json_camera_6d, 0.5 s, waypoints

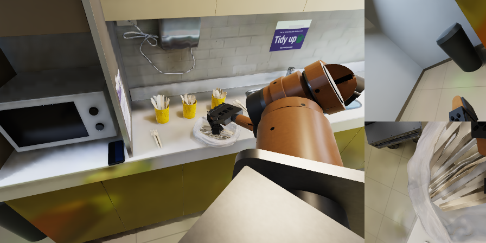R 191 57 995, 3 86 51, -12 51 -85, 17, tips -96 -81 142, -83 -95 140, -58 -111 139, -37 -90 43, -19 -109 34. L -726 765 541, -82 9 56, 45 -48 75, 151, tips -95 46 167, -183 208 116, -160 232 110, -37 90 43, -18 109 35. Base. Head -45 38. Camera 687, -1 -79 -61
{"right": {"position": [0.191, 0.057, 0.995], "rotation": [0.993, 0.033, -0.116, -0.116, 0.511, -0.852], "gripper": 0.017, "thumb": [-0.096, -0.081, 0.142], "index": [-0.083, -0.095, 0.140], "middle": [-0.058, -0.111, 0.139], "ring": [-0.037, -0.090, 0.043], "little": [-0.019, -0.109, 0.034]}, "left": {"position": [-0.726, 0.765, 0.541], "rotation": [-0.342, -0.870, -0.356, 0.455, -0.485, 0.747], "gripper": 0.151, "thumb": [-0.095, 0.046, 0.167], "index": [-0.183, 0.208, 0.116], "middle": [-0.160, 0.232, 0.110], "ring": [-0.037, 0.090, 0.043], "little": [-0.018, 0.109, 0.035]}, "base": [0.000, 0.000, 0.000], "head": [-0.787, 0.662]}

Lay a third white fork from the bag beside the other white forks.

{"right": {"position": [0.191, 0.053, 0.998], "rotation": [0.999, -0.018, -0.043, -0.024, 0.580, -0.814], "gripper": 0.010, "thumb": [-0.096, -0.082, 0.141], "index": [-0.081, -0.092, 0.136], "middle": [-0.055, -0.105, 0.135], "ring": [-0.037, -0.090, 0.044], "little": [-0.019, -0.109, 0.034]}, "left": {"position": [-0.726, 0.765, 0.541], "rotation": [-0.342, -0.869, -0.357, 0.455, -0.486, 0.747], "gripper": 0.151, "thumb": [-0.094, 0.046, 0.167], "index": [-0.183, 0.208, 0.116], "middle": [-0.160, 0.232, 0.111], "ring": [-0.037, 0.091, 0.043], "little": [-0.019, 0.109, 0.034]}, "base": [0.000, 0.000, -0.001], "head": [-0.785, 0.661]}
